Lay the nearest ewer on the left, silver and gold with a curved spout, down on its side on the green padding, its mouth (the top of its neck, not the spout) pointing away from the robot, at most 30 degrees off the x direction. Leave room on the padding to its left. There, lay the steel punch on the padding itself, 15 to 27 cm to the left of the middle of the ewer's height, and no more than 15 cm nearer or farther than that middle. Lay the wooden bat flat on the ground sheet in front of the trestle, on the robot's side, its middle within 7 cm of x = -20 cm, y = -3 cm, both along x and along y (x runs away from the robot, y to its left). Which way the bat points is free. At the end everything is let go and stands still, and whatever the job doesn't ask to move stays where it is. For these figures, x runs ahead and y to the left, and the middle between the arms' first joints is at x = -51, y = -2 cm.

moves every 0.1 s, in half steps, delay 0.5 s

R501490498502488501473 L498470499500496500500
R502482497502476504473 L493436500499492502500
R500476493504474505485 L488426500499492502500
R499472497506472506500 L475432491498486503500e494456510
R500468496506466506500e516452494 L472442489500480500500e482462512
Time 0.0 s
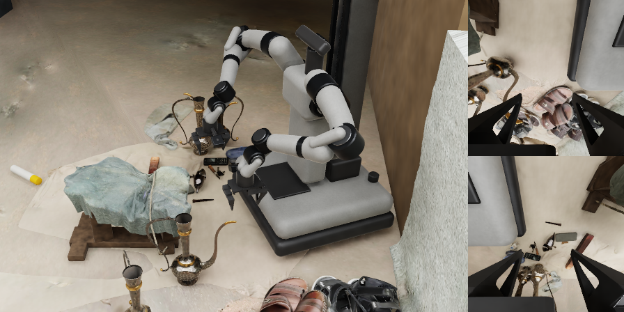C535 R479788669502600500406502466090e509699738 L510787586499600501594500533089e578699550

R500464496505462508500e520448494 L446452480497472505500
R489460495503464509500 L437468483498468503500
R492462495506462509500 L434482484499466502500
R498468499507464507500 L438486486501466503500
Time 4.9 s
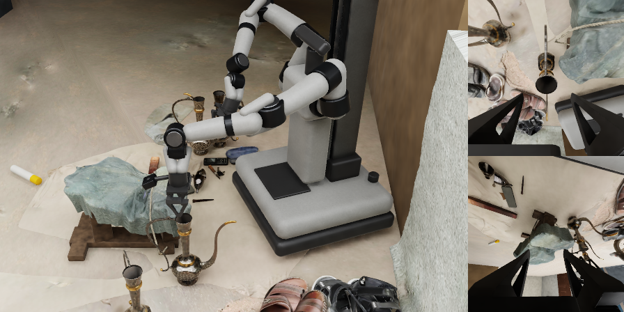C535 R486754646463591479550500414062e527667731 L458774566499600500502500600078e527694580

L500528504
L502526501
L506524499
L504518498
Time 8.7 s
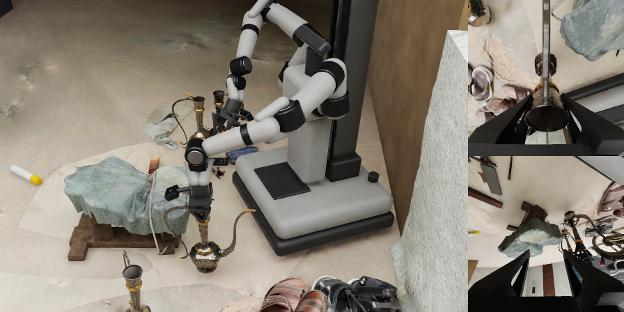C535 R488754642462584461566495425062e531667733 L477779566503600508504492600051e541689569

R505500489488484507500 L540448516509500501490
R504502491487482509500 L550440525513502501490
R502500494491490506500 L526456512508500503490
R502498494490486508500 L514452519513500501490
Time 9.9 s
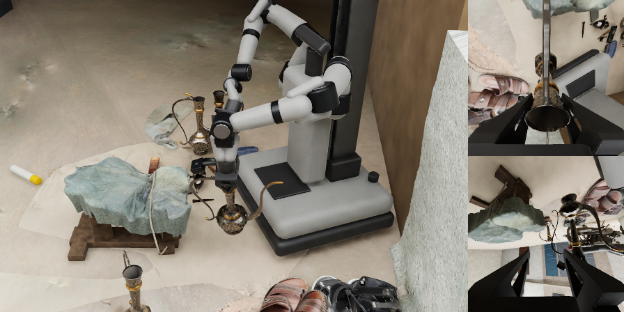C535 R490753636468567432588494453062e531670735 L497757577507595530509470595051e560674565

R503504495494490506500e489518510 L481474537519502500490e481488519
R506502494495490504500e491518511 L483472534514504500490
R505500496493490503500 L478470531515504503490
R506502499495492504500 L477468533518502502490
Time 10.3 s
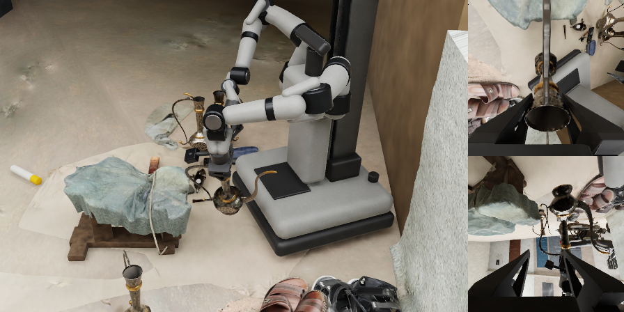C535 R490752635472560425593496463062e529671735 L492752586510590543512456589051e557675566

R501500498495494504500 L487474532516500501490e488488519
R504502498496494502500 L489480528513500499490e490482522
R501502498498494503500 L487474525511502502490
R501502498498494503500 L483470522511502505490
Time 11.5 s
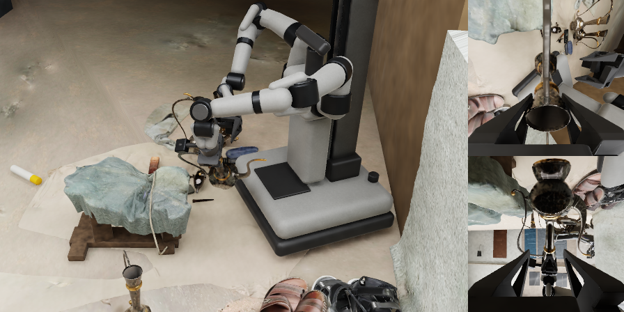C535 R490752632481550415598500478062e525676736 L486746598515579560513439578051e548673572

L493480515508500503490
L493480515508498503490
L495484511
L497492505
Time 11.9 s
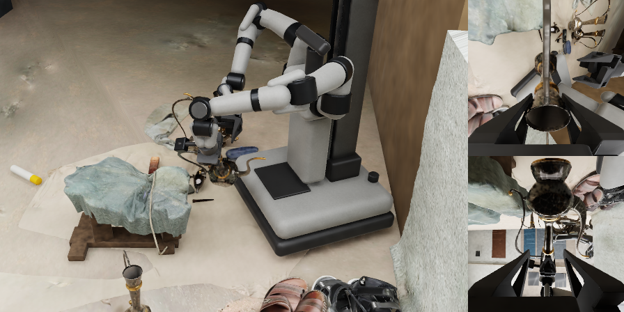C535 R491752632482550415598500479062e525676736 L485746598515578560514438577051e548673574

L498496499
hold
hold
hold
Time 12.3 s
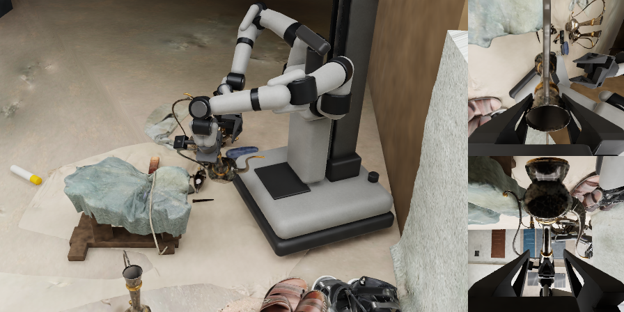C535 R491752632482550415598500479062e525676736 L485744601515576563514435575051e548673574

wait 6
R493516474
R489530450
R486536444
R492522464
R490518472
R488514471
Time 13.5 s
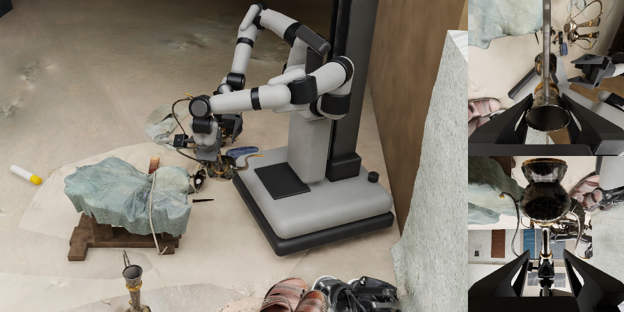C535 R491753631482550415598500480062e522677735 L484743601514576563515436575051e548672574

R485516471
R490512475
R489510481
R489508484
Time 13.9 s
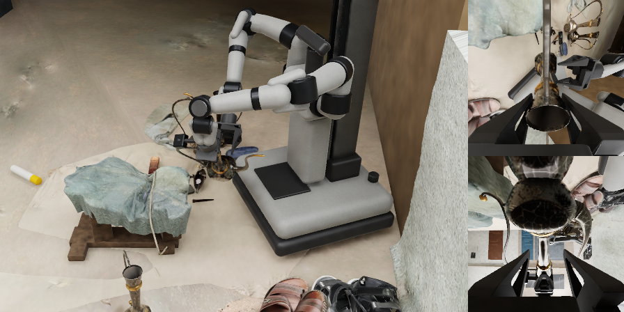C535 R490759623483551416598500481062e513680729 L484743601514576563515436575051e548672574

R490506486
R490504489
R490504489
R489504488
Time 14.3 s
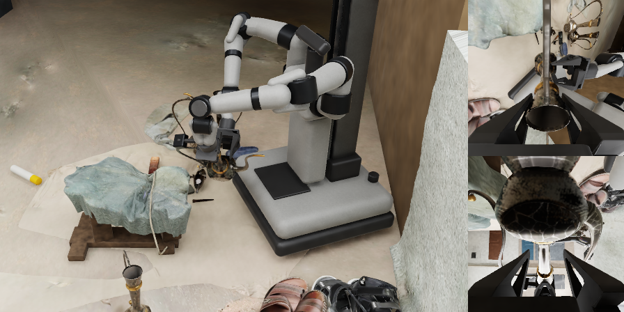C535 R489762618484551416598500481062e509683726 L484743601514576563515436575051e548672574

R489504488
R491502492
R491502496
R491500499
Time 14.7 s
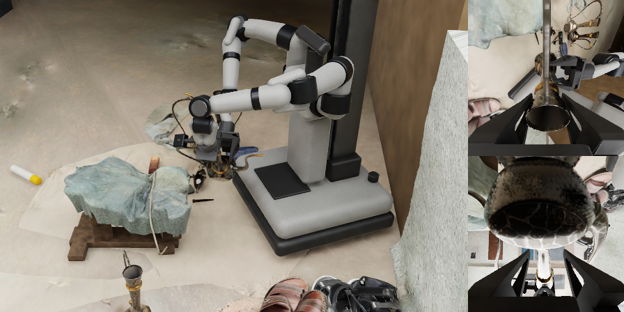C535 R489763617484551416598500481062e507684724 L484743601514576563515436575051e548672574

R491498499
R491498499
R491498499
R494498498
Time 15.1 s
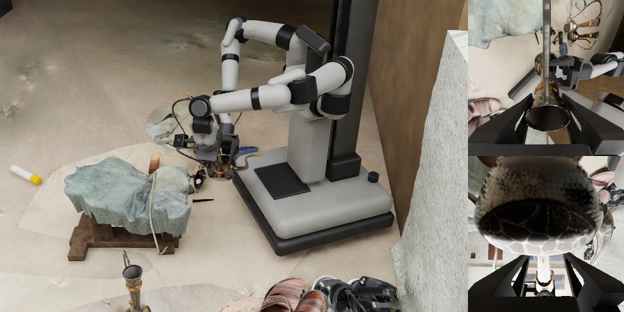C535 R488764615484551415598500481062e506685723 L484743601514576563515436575051e548672574

R497498498
hold
hold
hold
R497500501498500499460
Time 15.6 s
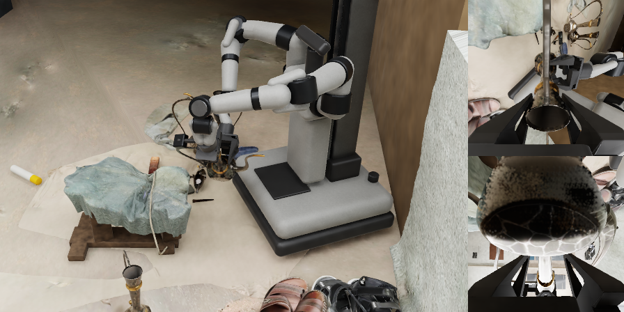C535 R487764615483551416598500480062e505685723 L484743601514576563515436575051e548672574

R500500500498500499460
R502502501500500500460
R504502500500498500474
R502502501500500500474
R503500499500500500474
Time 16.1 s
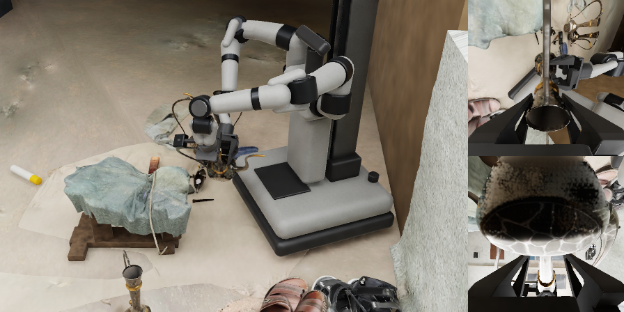C535 R487763615482550415598500479048e505685723 L484743601514576563515436575051e548672574

hold
hold
hold
hold
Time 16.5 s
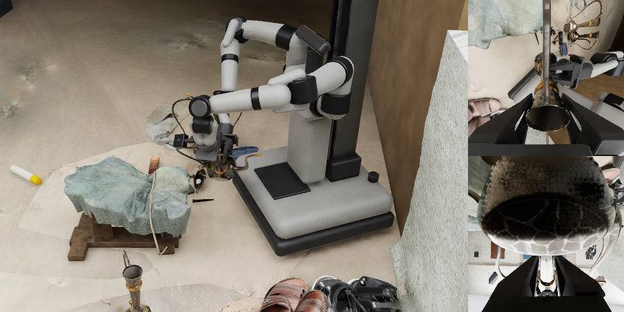C535 R487763615482550415598500479028e505685723 L484743601514576563515436575051e548672574

L500500500500500500527
L500502500500502500527
L499502497498502499524
R498492496 L504514491495500497506
R496488495 L503512492
R496488495 L504510493
R498490496 L503506495
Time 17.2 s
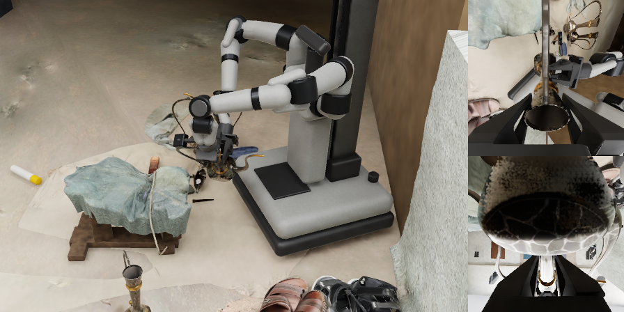C535 R487765616482551416598499478028e505685723 L484741602513575565515434573072e548672574

R499494497 L498482477499500502500
R501498498 L493460460498500503500
L489442455501498506500
L491458473
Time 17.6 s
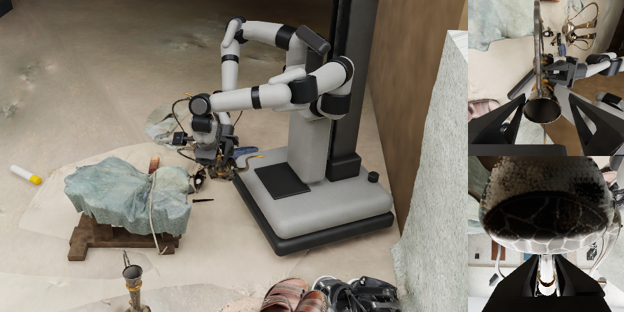C535 R487765616482551416598499478028e505685723 L484742601513576564515435574077e548672574

L496464469502498508500e516478513
L500462455502500511500e524476511
L500460452501500513500
R484486502500512500490 L507470445501498520500
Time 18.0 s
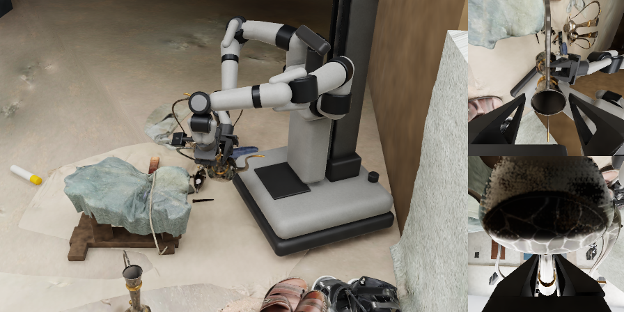C535 R487764615482551416598500479028e505685723 L483737595513577563516436575077e549671574

R469474508500526500490 L518484438504498524500
R466474509501526498490 L522490440503496521500
R463480514503526499490 L523498441503496521500
R464480515504530498490 L528506442504498524500
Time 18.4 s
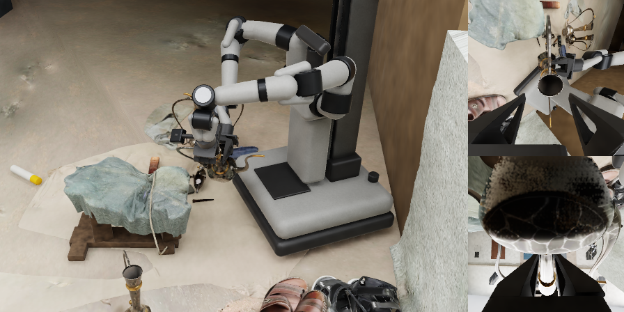C535 R487764615482550416598500479028e506685723 L483730587507577564519436575077e554667575

R468478513503528499490 L528508445504498524500
R465472511503528499490 L531508434503494525500
R459474516504532498490 L531512434505496529500
R467478514503526499490 L525510450505496522500
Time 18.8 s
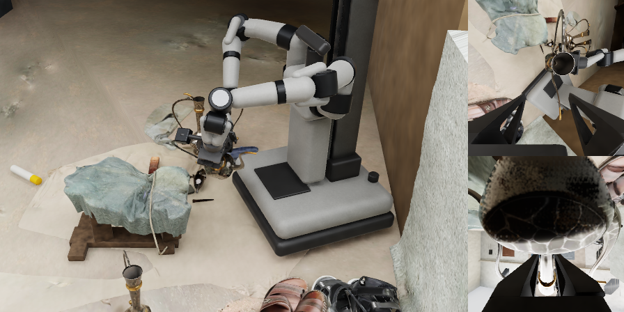C535 R481759616469550419593499464028e508683725 L486727575494576565528439574077e564667570

R463478514503528499490 L523510457504494524500
R456476517502536497490 L517506466504496534500
R445476519503540499490 L513504475505496537500
R443484518502540501490 L515508474506492535500
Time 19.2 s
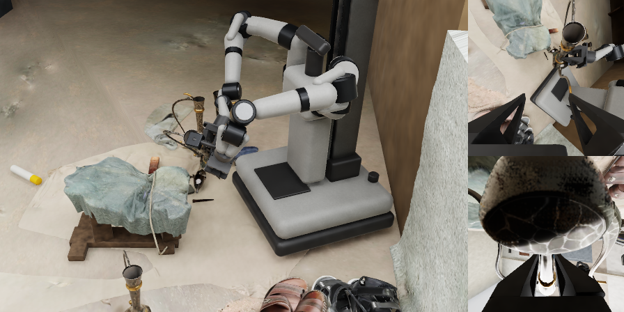C535 R475753618454551428584498445028e510680726 L491727563478572566539444573077e576668566

R440496519503540499490 L509506487506496535500
R440502516501540498490e480500473 L506506490505496537500
R438506519501540498490e476504470 L506504490505494537500
R437506521503540499490 L509504487506494535500
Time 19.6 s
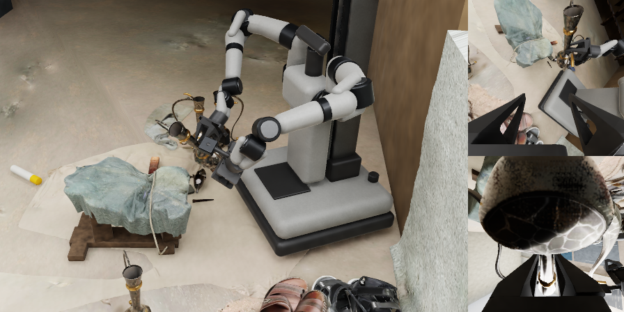C535 R466748620438552441569499427028e510679726 L494728555462564567548452574077e587671563

R437502517503540499490 L507506493504496519500
R437504517503540499490 L506506499502498504500
R441510517502536497490 L500500504
R443516515502532494490 L498500506
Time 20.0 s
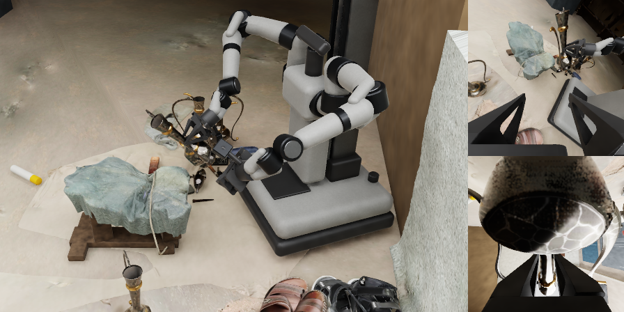C535 R454748624424553461545499411028e507680722 L495728553444549567557464574077e595673563

R445526512503524488490 L500500504
R450534508504518483490 L498500503
R456546505506508475490
R460556503505502470490
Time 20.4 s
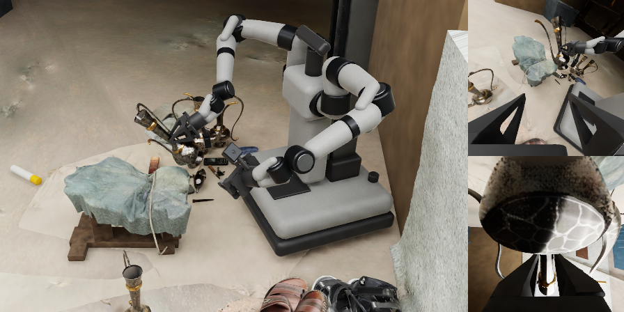C535 R442748628417554484519499402028e502682716 L496729551439543567559468574077e598675563

R461554498503498466490
R463550498502498463490
R466544497503498462490
R469546499503500462490
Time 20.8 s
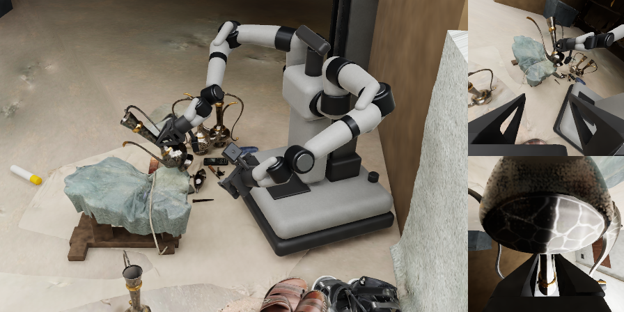C535 R431754629422563496504499400028e497687711 L496729552439543567559468574077e598675563

R483534501502500475490
R486528500502498478490
R489528498503496473490
R486526500500500474490
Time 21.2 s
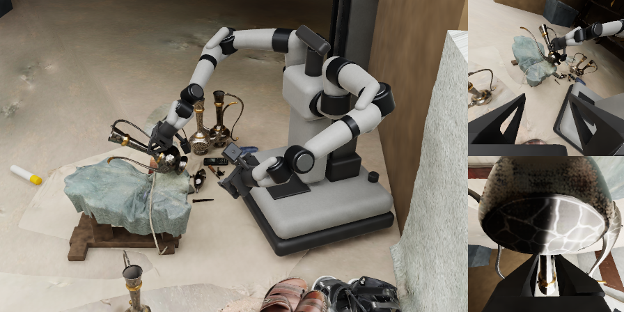C535 R423763629440580497505500400028e493691706 L496728552439543567559467574077e598675563

R497520498501498484490
R500520500503498485490
R500520500502498482490
R500520500501498484490
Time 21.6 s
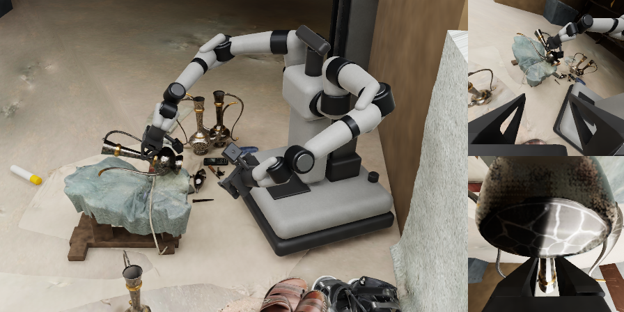C535 R418768629455589498505501400028e490695700 L496729552439543567559467574077e598675563

R502518501501498487490
R503518499503498485490
R503516499503498488490
R503516499503496488490
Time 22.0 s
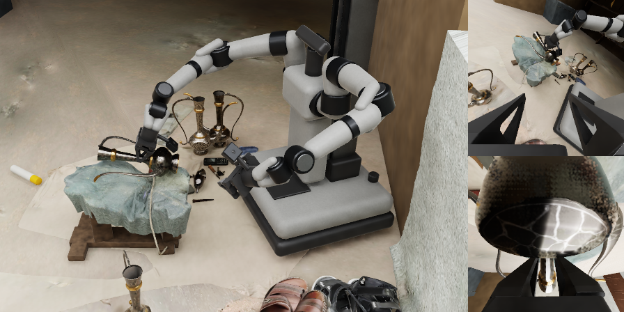C535 R416770629464593498505500400028e489698694 L496729552439543567559467574077e598675563

R504514500504496491490
R507512500502498494490
R511510502
R509510504
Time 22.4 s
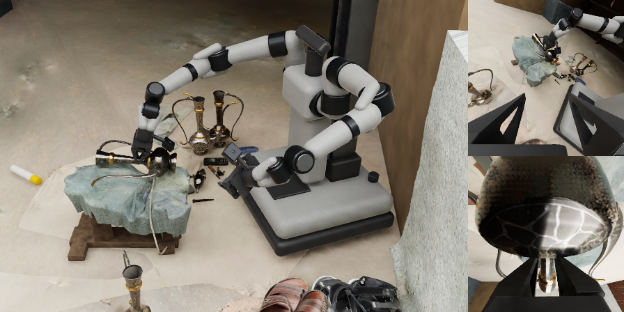C535 R414772629471596498503499400028e488700689 L496729552439543567559467574077e598675563

R509510504
R511510502
R509508501
R508508503
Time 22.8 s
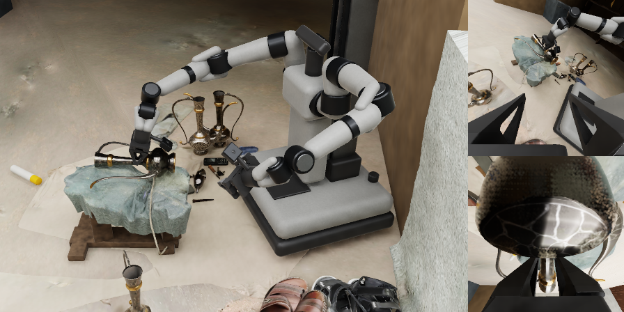C535 R414772628474596498504499400028e487701685 L496729552439543567559467574077e598675563

R508508503
R507506500
R504504500
R503504499
R503504499
R503504499
R503502499
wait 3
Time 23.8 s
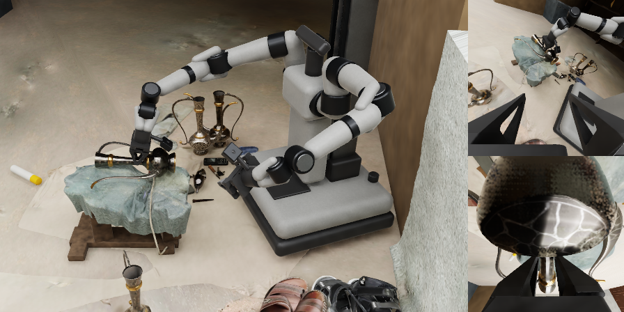C535 R414773629474597498504499400028e487701685 L496729552439543567559467574077e598675563

hold
R502502501500500500529
R502502501500500500529
R500502500502500501525
R491492503501502503506
R490492501
R491492503
R493496503
R504450505
